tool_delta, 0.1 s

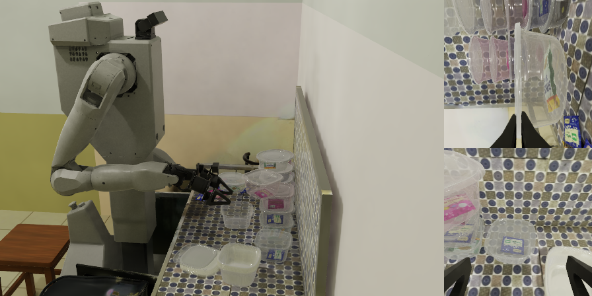R 25 742 1502, 93 37 -10, -11 -2 -99, 89. L -30 854 1938, 100 7 -6, -7 100 2, 5. Camera 996, 0 34 94, 100 0 0

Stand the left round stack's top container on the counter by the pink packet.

R502501499 L504524504501500499495
